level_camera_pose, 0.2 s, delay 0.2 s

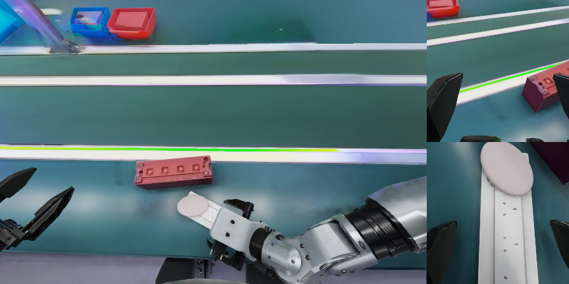R 2 427 2, -63 71 31, 44 0 90, 82. L -282 281 59, 39 28 88, 92 -3 -40, 82. Camera 456, -3 91 42, 100 3 0
R501607251437571531544500590082 L430570265539528588592497460082

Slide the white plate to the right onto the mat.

R500606251436570531543500590082
